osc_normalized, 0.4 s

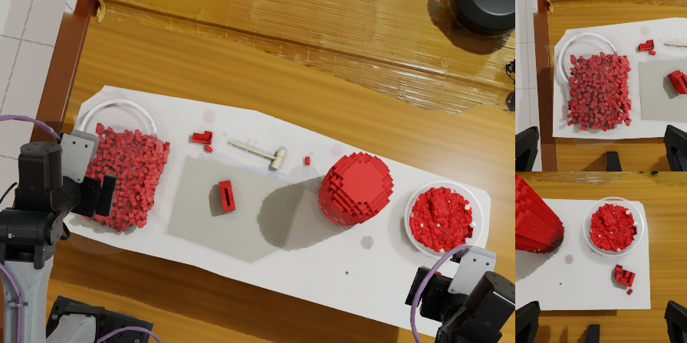R 273 -321 326, 50 -1 -87, -1 -100 0, 90. L 275 321 322, 49 1 -87, 1 -100 -1, 90. Camera 178 -11 1479, 16 4 -99, 28 -96 0

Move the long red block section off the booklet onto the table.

[0.030, 0.167, -0.092, -0.009, 0.028, 0.048, -0.29, 0.000, 0.000, 0.000, 0.000, 0.000, 0.000, -1.00]
